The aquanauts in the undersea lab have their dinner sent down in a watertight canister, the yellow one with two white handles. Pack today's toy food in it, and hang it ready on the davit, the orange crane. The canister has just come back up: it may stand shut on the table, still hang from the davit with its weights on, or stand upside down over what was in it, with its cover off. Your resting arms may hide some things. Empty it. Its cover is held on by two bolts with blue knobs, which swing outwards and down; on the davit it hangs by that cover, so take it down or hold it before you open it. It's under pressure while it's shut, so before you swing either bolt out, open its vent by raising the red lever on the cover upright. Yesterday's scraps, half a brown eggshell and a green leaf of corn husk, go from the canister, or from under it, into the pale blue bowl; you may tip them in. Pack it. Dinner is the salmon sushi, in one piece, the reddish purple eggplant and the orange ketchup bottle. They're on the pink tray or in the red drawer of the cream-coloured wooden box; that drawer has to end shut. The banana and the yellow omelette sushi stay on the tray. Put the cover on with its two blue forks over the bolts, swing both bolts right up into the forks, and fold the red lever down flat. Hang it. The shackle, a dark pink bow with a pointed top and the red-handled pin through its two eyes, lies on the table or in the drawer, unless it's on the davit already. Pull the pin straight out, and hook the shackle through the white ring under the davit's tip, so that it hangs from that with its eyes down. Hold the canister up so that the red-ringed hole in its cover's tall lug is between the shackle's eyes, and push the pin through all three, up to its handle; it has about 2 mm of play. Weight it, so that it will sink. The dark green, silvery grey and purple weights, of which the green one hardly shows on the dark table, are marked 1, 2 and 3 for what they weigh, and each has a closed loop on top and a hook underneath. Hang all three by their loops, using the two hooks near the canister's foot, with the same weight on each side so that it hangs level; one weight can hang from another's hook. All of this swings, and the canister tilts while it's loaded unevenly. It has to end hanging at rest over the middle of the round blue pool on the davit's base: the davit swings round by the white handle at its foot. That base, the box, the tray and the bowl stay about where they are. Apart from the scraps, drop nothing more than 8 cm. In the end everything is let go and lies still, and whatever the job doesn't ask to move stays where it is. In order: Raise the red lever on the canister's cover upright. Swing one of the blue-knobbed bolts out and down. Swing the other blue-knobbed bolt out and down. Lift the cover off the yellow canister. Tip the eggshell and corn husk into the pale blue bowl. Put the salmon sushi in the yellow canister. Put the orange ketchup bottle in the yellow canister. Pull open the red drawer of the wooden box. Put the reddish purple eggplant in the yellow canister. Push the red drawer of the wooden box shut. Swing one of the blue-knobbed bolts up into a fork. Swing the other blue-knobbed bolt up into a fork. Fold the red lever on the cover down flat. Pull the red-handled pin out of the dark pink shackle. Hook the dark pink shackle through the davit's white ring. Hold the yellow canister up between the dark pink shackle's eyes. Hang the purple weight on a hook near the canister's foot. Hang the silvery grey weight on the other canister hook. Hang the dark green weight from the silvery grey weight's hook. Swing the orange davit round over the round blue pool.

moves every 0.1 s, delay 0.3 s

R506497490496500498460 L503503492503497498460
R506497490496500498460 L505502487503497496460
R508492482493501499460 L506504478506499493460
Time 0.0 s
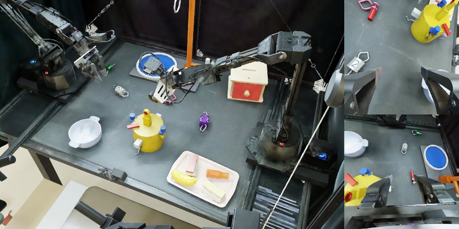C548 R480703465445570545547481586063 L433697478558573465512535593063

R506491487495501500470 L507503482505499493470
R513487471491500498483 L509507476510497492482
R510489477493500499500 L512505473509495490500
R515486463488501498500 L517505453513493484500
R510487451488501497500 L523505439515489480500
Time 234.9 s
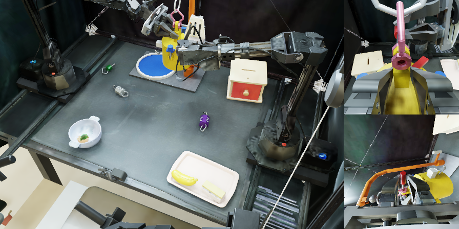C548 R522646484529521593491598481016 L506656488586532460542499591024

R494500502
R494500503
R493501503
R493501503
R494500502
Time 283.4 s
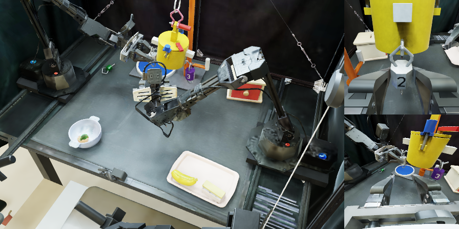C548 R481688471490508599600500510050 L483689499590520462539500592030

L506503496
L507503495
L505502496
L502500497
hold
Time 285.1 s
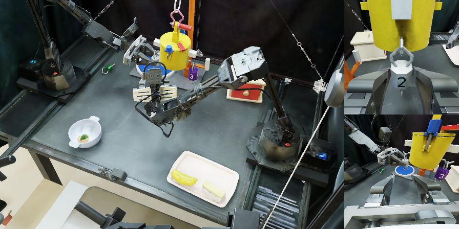C548 R481688471490508599600500510050 L486691497590519461539500592039

L499502500
hold
hold
hold
hold
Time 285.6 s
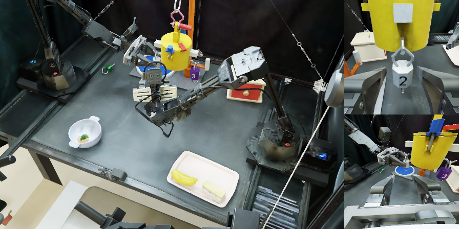C548 R481688471490508599600500510050 L486691497590519461539500592049

hold
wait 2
L489498505
L479496509
L468497516502501500500
L463500519504503501500
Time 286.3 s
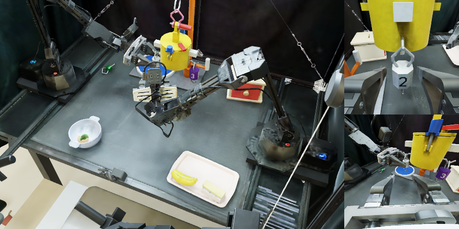C548 R481688471490508599600500510050 L485691497590519461540500592049

L462509521514511504500
L462516521522518507500
L463522523528523509500
L465522524531526509500
L466522524532527508500
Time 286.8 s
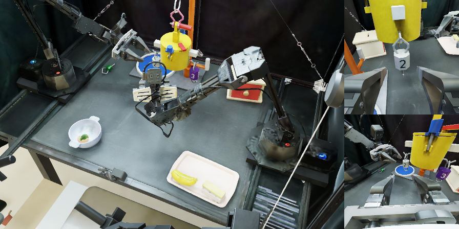C548 R481688471490508599600500510050 L473691503586525455548491587049

L466521525531527508500
L466521525531527509500
L466521526531527509500
L467520527532526508500
L467520527531526508500
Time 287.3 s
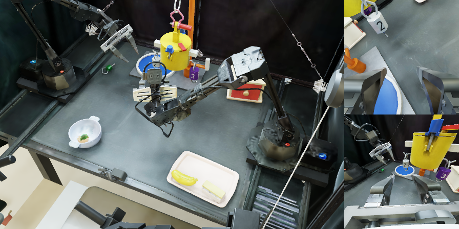C548 R481688471490508599600500510050 L459699512564555446576467556049

L467520528531526508500
L468520527532527508500
L468520526532527508500
L468520526531527508500
L466522524530527509500
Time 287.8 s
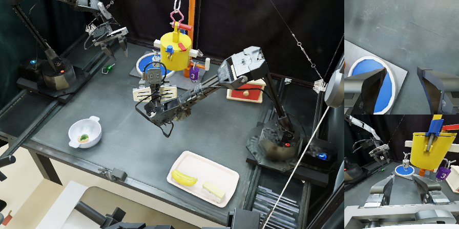C548 R481688471490508599600500510050 L443708525532587463594465497049

L466522524530527510500
L472522519525522508500
L478523516520518507500
L486525510511510504500
L492526505505505503500
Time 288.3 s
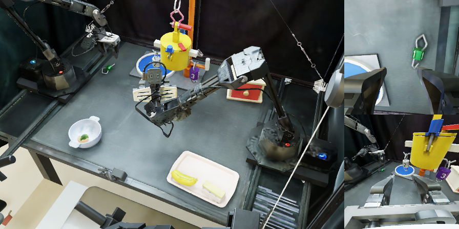C548 R481688471490508599600500510050 L430715536514599499585488449049

L495519502
L495512500
L495508498
L495507499
L494506498
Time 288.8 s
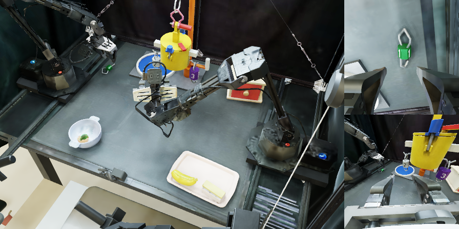C548 R481688471490508599600500510050 L427722540512598513578498438049

L494506498
L494506498
L495506499
L495506499
L496505499
L496504498
L496504498
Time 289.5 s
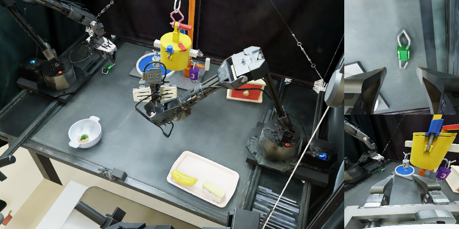C548 R481688471490508599600500510050 L427723540511599512578499438049

L497503499
L498503500
L498503500
L498503500
L498502499
L498502499
L498502500
L498502500
L498502500
L498502499
L498502500
L498511500
L497519500
L497519499
L497518500
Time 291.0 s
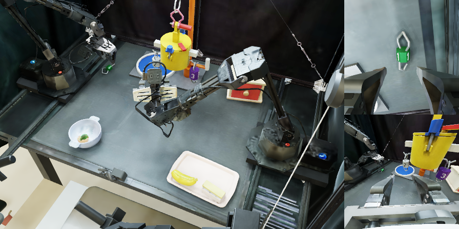C548 R481688471490508599600500510050 L427724540511599512578499438049

L497515500499501501500
L498513500
L497512500
L497509500
L497508501
